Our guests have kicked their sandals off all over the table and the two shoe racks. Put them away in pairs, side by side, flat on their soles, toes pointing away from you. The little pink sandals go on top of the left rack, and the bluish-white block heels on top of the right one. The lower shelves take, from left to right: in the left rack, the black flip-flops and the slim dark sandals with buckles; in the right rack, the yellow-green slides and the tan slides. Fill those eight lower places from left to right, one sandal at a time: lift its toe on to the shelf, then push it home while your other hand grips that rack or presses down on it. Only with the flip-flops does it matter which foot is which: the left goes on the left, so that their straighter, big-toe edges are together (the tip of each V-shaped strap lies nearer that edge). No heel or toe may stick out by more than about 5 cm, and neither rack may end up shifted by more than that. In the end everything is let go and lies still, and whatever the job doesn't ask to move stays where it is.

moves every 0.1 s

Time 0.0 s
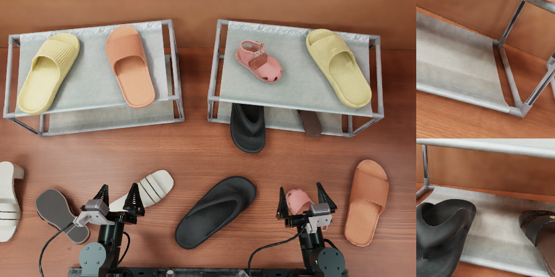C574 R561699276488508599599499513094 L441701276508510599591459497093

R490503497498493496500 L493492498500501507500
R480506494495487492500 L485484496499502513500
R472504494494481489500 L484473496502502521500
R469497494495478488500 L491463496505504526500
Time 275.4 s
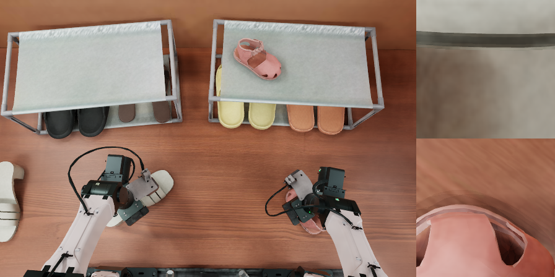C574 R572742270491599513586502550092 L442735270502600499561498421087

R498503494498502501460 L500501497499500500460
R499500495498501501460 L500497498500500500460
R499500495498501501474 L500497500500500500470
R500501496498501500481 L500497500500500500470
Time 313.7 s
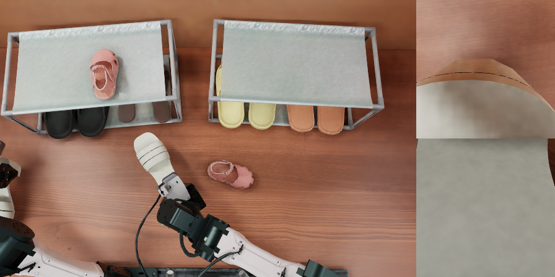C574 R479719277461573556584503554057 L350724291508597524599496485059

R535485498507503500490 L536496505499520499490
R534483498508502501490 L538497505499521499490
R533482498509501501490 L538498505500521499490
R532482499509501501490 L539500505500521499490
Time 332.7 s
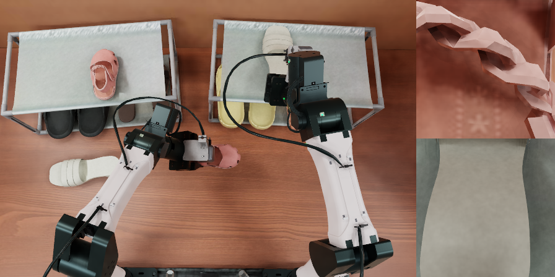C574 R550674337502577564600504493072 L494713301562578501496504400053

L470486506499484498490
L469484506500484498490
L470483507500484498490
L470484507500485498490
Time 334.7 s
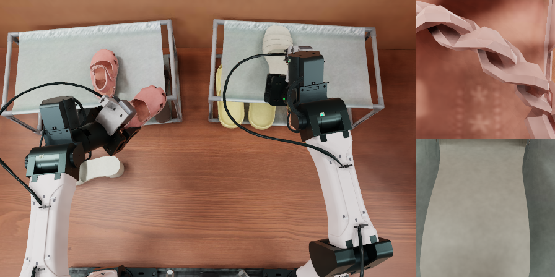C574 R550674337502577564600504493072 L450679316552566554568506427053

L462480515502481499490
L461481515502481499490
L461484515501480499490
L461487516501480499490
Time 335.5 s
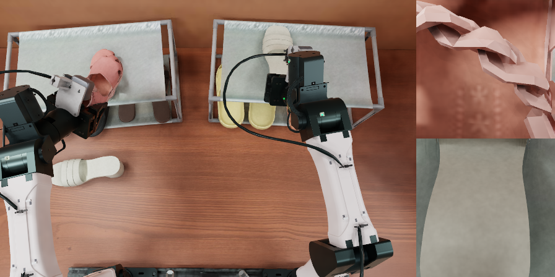C574 R550674337502577564600504493072 L431666325533561572589505455053

L456507521494478498490
L455507522494478499490
L455512522493477499490
L455515521492477499490
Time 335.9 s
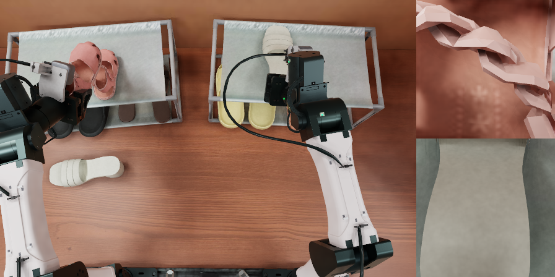C574 R550674337502577564600504493072 L421665331522563575596501471053

L457521521490477499490
L457524521489477500490
L461530521488478500490
L463533520487479501490
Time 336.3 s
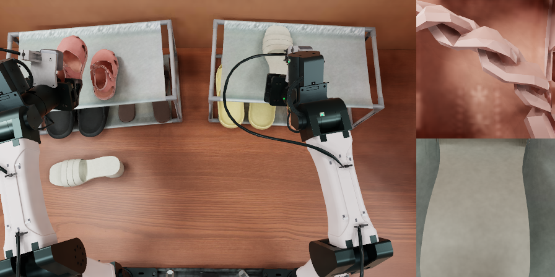C574 R550674337502577564600504493072 L413670338511570571599497488053

L469537517485481501490
L475539516485483502490
L482530511489487502490
L486529508492490503490
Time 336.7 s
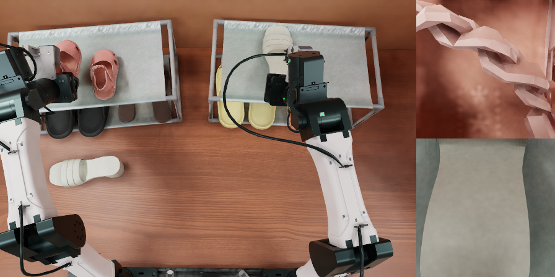C574 R550674337502577564600504493072 L408679341503579562600495502053

L491527506494493503490
L493525505495495503490
L494529505495496503490
L494533503495497502490
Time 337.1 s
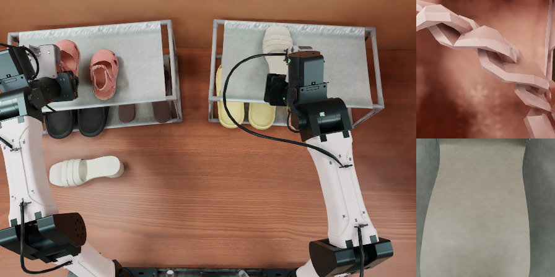C574 R550674337502577564600504493072 L407680343500578562600496505053

L495535501494497502490
L496532499494497502490
L496528499495497502490
L496527499496498502490
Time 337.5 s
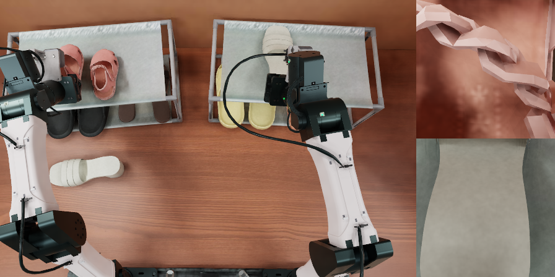C574 R550674337502577564600504493072 L407686343500580561600495506053

L496525499496498502490
L496521498496498502490
L496516499497498503490
L496515499497498503490
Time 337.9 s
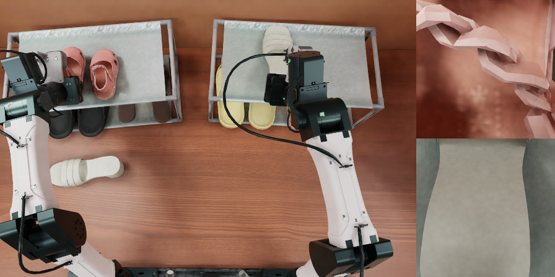C574 R550674337502577564600504493072 L407688343500580560600495506053

L496514498497498503490
L496513498497498503490
L496513498497498503490
L496512498497498503490
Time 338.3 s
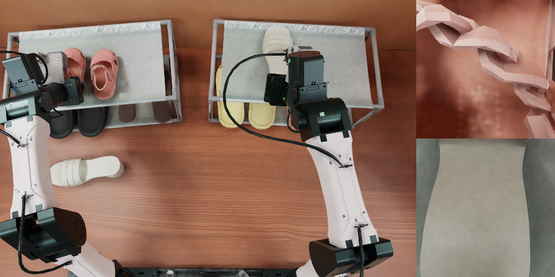C574 R550674337502577564600504493072 L407690343500580559600496506053

L497509498497498502490
L498506499
L499505500
L500504500
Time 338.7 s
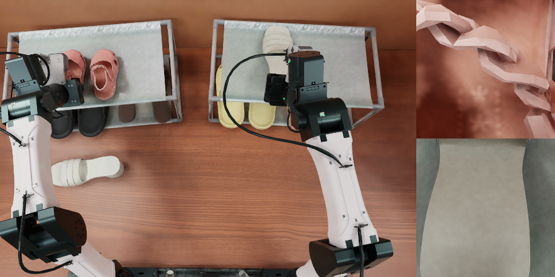C574 R550674337502577564600504493072 L406691343498581558600498507053

L500504500
L500503501
L500503500
L500503501
L500503500
L500503501
L500502500
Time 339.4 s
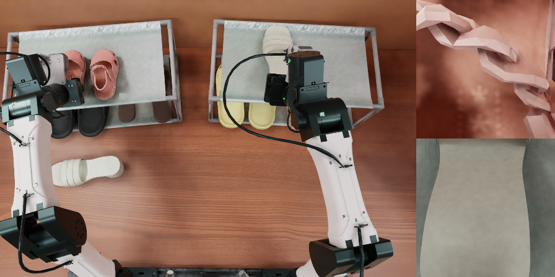C574 R550674337502577564600504493072 L406691343497581558600498508053

hold
hold
hold
hold
R490500493500496499517 L500500500500500500521
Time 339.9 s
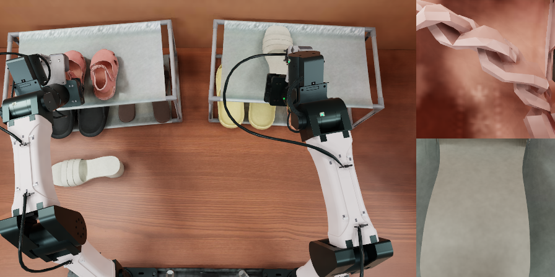C574 R550674337502577564600504493077 L406692343497582558600498508056

R479500487499492499517 L500500500501500500521
R471502482499488498508 L500500500500500500514
R466502477499485498500
R467501476500484499500 L500492497
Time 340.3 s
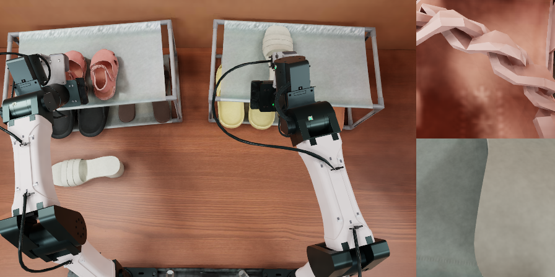C574 R542677334496578562600502504089 L406692343498582557600498508073

R467499476501484500500 L500486495
R467501477500484500500 L500474495
R466504477500483500500 L499464496504500501500
R466506478500483501500 L498458495505500502500
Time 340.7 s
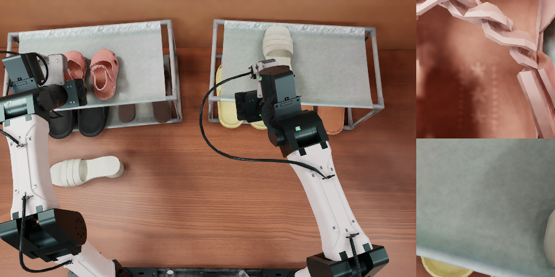C574 R531679330486578561598502519089 L407688340498584554600497508073

R466507478500483501500 L499455493505500502500
R466507479500483501500 L499451493505500502500
R467508479500482501500 L499450492506500502500
R467509479500482501500 L497462489509498503500
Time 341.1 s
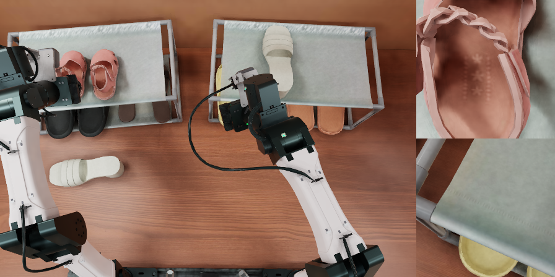C574 R521683327476578557594503535089 L407677337498583556600497508073

R467509478501482502500 L496478484511496503500
R467509478501482502500 L497485472511494504500
R467510478500482502500 L496485463511493504500
R467510478500482502500 L493485460512492504500
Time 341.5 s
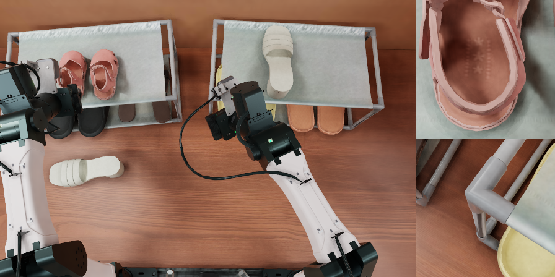C574 R511687324465577553587505550089 L408676331494576565599499511073

R467512479501482502500 L491488460512491504500
R467516479500481502500 L490492460510491503521
R468518478499481502500 L491494461510491503521
R468519479499481502500 L491494462511491503509
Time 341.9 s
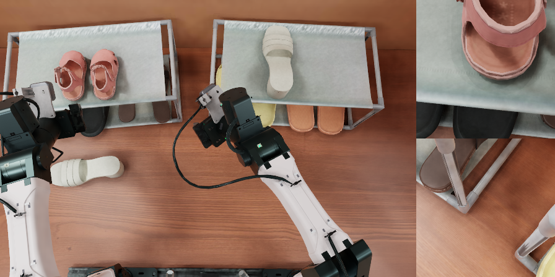C574 R500689321454574549577506564089 L407676319487568572598500518092

R467524479498481501500 L492494462511492503500
R466527479498481501500 L492495462511492504500
R466531479497482501500 L492496463511492504500
R467531478497482500500 L492497463511492504500
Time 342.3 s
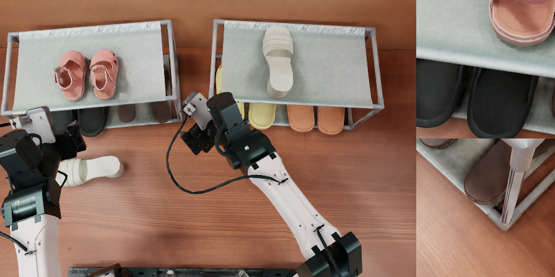C574 R490693318444572542565506576089 L406677308480558579597501524093

R468529478497482500500 L492498463511491503500
R467529478498481501500 L492498463511491503500
R468528479499481501500 L492498463511492503500
R468529477498481501500 L492499463511492504500
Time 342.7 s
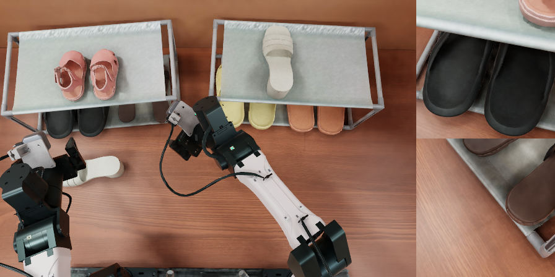C574 R480698316436570533551507586089 L405678296472548583595501532093

R469529477498482501500 L493500464511492504500
R468527477499482501500 L495500465511492504500
R468525477499482502500 L495501465511492504500
R468523478500482502500 L494501465511492504500
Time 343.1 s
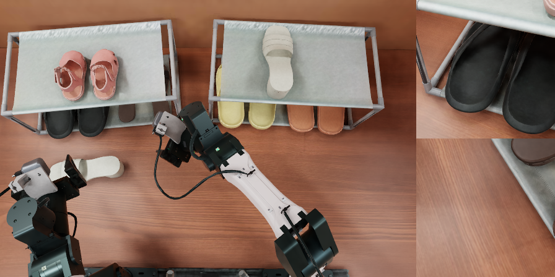C574 R470706311431569522537507593089 L404679285464536586592500539093

R467520479500482503500 L494501465511492504500
R467517481501482504500 L495502466512492504500
R465513482502481505500 L497502467512493504500
R466512481502481505500 L499501479509496502500
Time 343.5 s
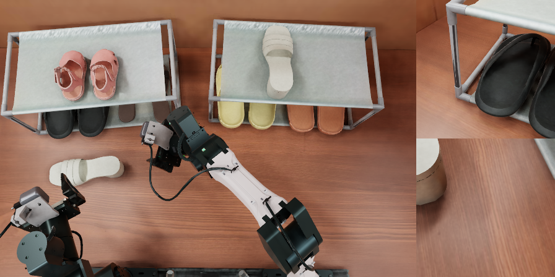C574 R460713308427567511521507597089 L402680273454523586588499548093

R466512481502481505500 L500499491505499501500
R468512481502483505500 L500499498
R471510483502485505500 L500498498
R476508484502487504500 L500498498
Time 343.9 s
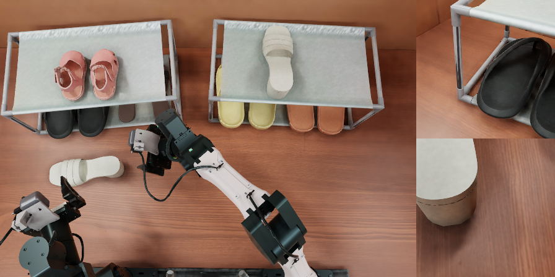C574 R451718304424564501507506600089 L402680272454521586588498548093

R483504488501490503500 L500498498
R485503489501491503500 L500498498
R486503490501492503500
R487505489500492503500
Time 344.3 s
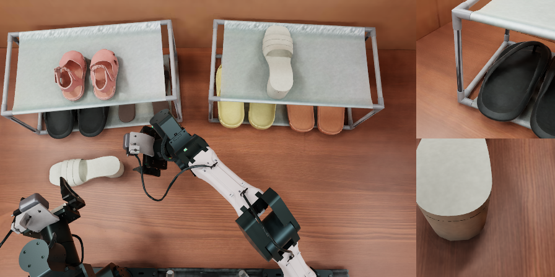C574 R447719303422563497500504600089 L402680272454520586588498548093

R487506488500493502500
R487504489500493502500
R487503490500493502500
R487503490500493503500
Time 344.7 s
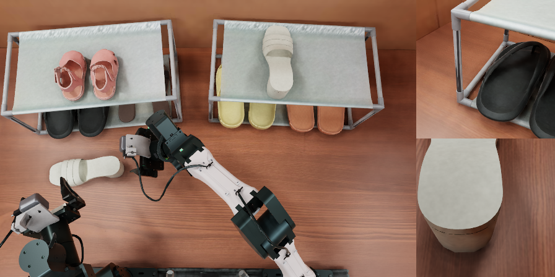C574 R444720302421562495496503600089 L402680272454520586588498548093

R491504490500494502500
R494504491499495501500
R495502492499496501500
R495501493499497501500
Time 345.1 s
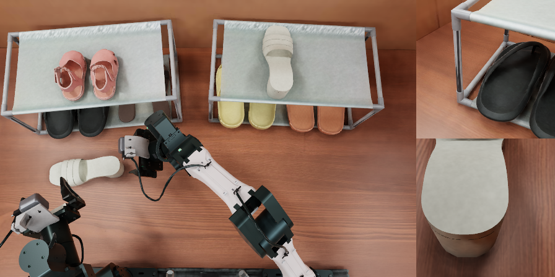C574 R443720302421561493494503600089 L402679272454520586588498548093

R496502493
R496502493
R496502494
R497501496
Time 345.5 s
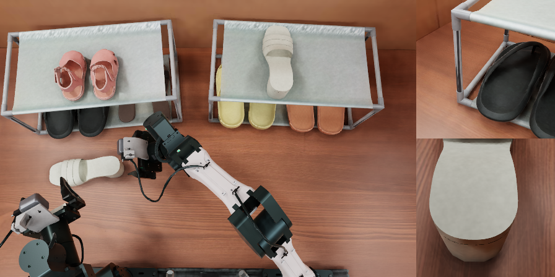C574 R442721300421561491492504600089 L402679272454520586588498548093

R499500498
hold
hold
hold
R492504499
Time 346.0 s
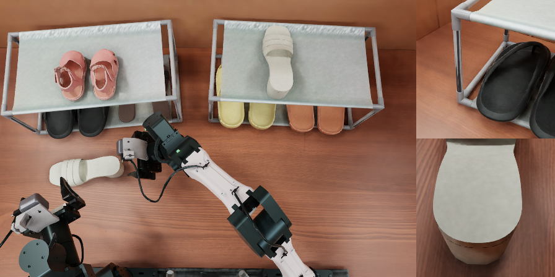C574 R442721300421560491491504600089 L402679272454520586588498548093

R483508497
R477513495
R475517495500502499500
R477518499500504499500
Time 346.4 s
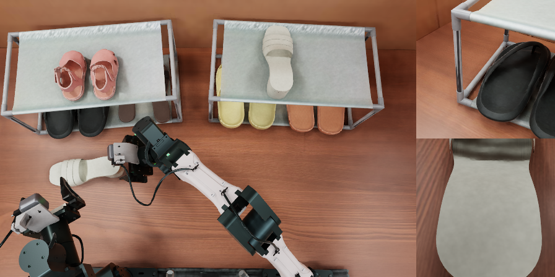C574 R434725297421560488488503599089 L402679272454520586588498548093

R480519502500505499500
R483519504499506499500
R485519504499506499500
R488517504499505499500
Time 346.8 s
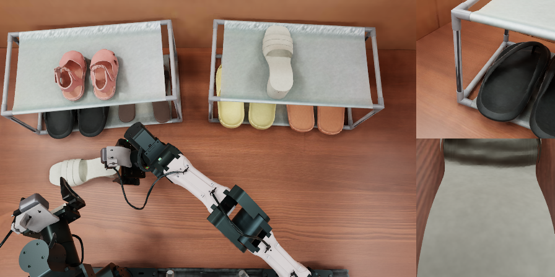C574 R428731297420560490489503599089 L402679272454520586588498548093

R489515504499505499500
R492512504500505499500
R493511504500504499500
R495509504500504499500
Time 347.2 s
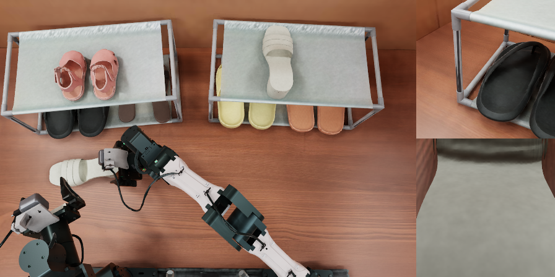C574 R425735297420560490490503599089 L402679272454520586588498548093

R495508505500504499500
R496507505500504499500
R496506505500504499500
R498504504500504499500
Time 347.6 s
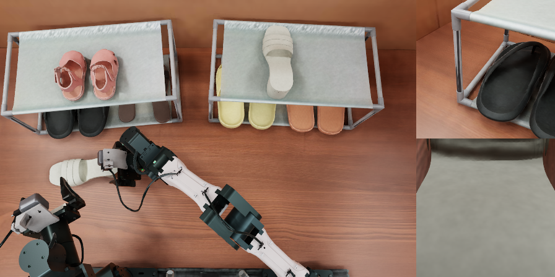C574 R424737297421560491491503600089 L402679272454520586588498548093

R499503504500503499500
R499502504500503500500
R499502504500503500500
R500502504500503499500
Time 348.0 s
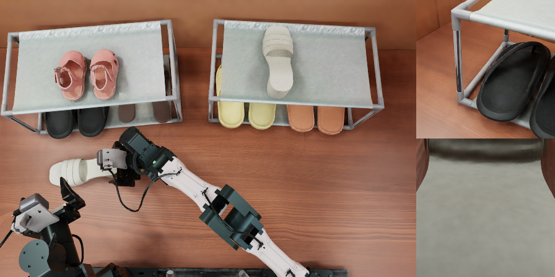C574 R424736297420560491491503600089 L402679272454520586588498548093

R501503503499503499500
R500503503
R500502502
R500500501500501499460
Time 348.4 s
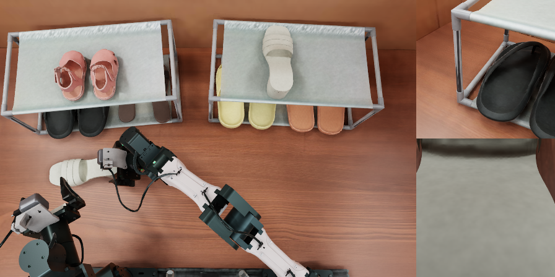C574 R424737298421560492493504600078 L402679272454520586588498548093

R500496501500501500460
R500495500500500500472
R500496500500500500483
R500491500501500500484
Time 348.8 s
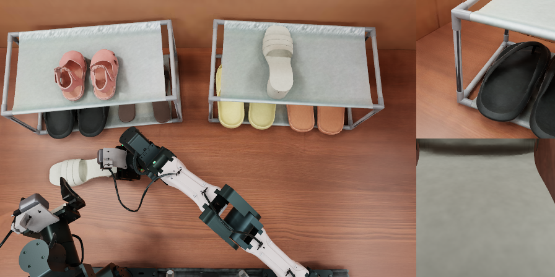C574 R424737298421561493494504600056 L402679272454520586588498548093

R500486500501500500484
R500478500
R500471500
R500463500
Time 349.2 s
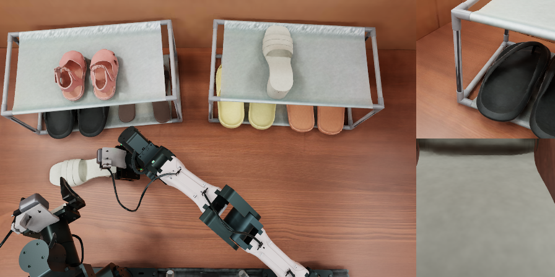C574 R424736298422562492494505600056 L402679272454520586588498548093

R500454500
R499456501502500503490
R498459501503499505490
R497460502503499506490
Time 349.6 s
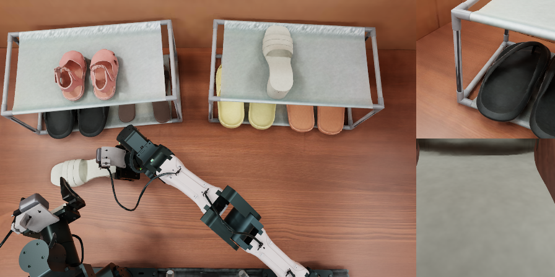C574 R425735297424564491495507600056 L402679272454520586588498548093

R497460501503499506490
R497460501504499506490
R497460501504499506490
R497462502503499506490
R497467501503499505490
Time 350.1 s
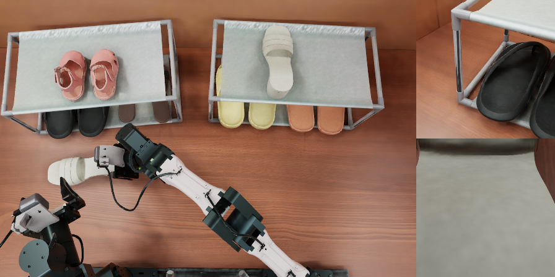C574 R425730298423563493495505600056 L402679272454520586588498548093

R497478500502499504490
R498490500
hold
R499502499
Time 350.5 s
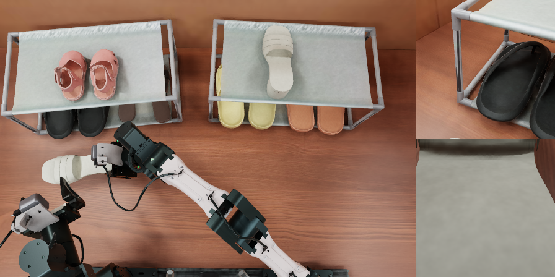C574 R424725298421561494494503600056 L402680272454520586588498548093

R499502499
R499502500
R500502500
R500502500
R500502500
R500502500
R500503501
R500502501
R506499500500501500490
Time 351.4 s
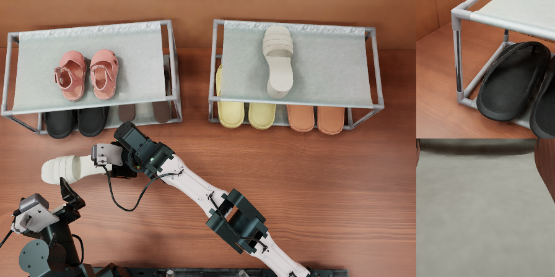C574 R424725298421560493494503600056 L402680272454520586588498548093

R511495500500502501490
R525491497499505500490
R537485495499507500490
R541479496499508500490
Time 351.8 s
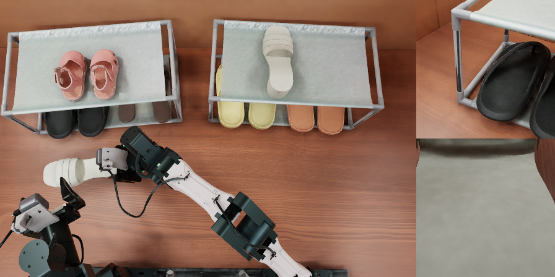C574 R429721294419558495495502600056 L402680272454520586588498548093

R544477502499509501490
R546480504499511500490
R548486502498511499490
R535495501498509498490
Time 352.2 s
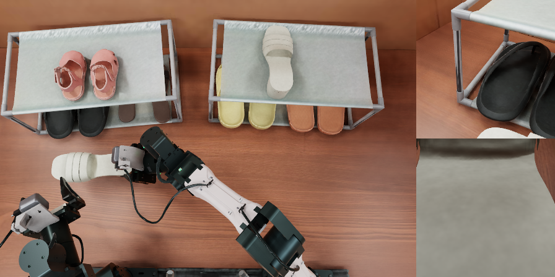C574 R441711294417555502503501600056 L402680272454520586588498548093

R541491502498510498490
R552485503498513499490
R563477505499516500490
R565469508500518502490
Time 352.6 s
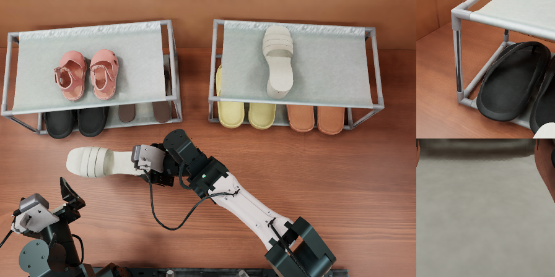C574 R456703294416553511513501599056 L402680272454520586588498548093

R558474508501517502490
R551485506500516501490
R547495505499515499490
R534506504497512498490
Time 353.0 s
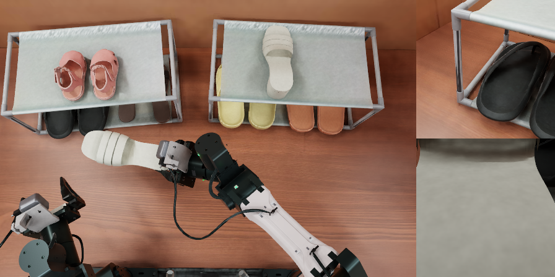C574 R471691294415547524526498597056 L402680272454520586588498548093

R535504507498514498490
R539503509498516498490
R547499511499519499490
R537501511499515499490
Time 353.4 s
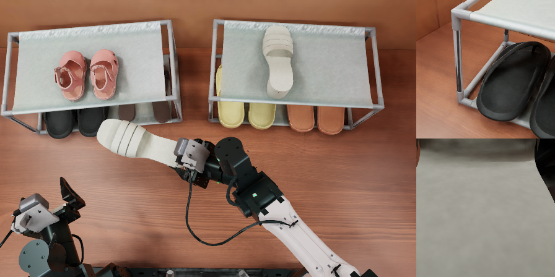C574 R481685296417545535537498593056 L402680272454520586588498548093

R533505512498516498490
R532509514497517498490
R536510518496520497490
R538508523497522497490
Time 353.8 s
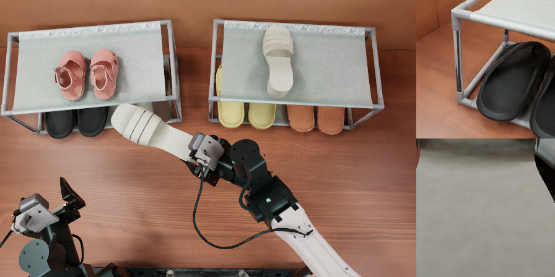C574 R489681299422542546549497587056 L402680272454520586588498548093

R537508526496523497490
R536510529495524497490
R534511532494524496490
R532507534495524497490
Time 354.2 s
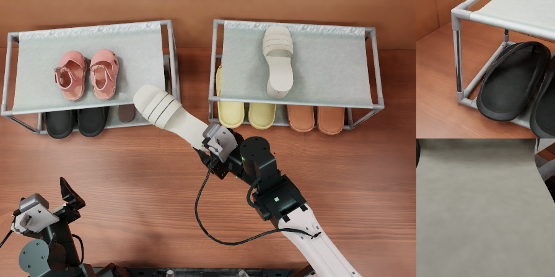C574 R498681305432545558564499577056 L402680272454520586588498548093

R530501538497525497490
R528500541497525497490
R528506543495525497490
R529510543494525497490
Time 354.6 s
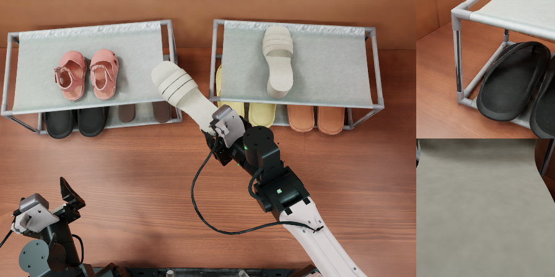C574 R504677314443546568577500564056 L402680272454520586588498548093

R529511543494525497490
R529509542495525497490
R529509542495526497490
R529509542495526497490
